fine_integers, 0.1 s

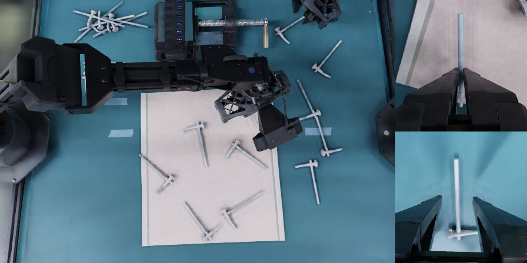R 294 -221 35, 1 1 -100, -86 -51 -1, 30. L 66 -87 33, 1 -3 -100, -41 91 -4, 2. Camera -159 4 784, 22 3 -97, 0 -100 -3
29376,-22084,3491,-27221,15455,-143,2957,6572,-8671,3332,-6623,30634,-576,217

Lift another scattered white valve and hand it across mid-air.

29125,-22652,1717,-27355,15476,-81,3006,7831,-2699,8023,-9200,29811,-1103,0
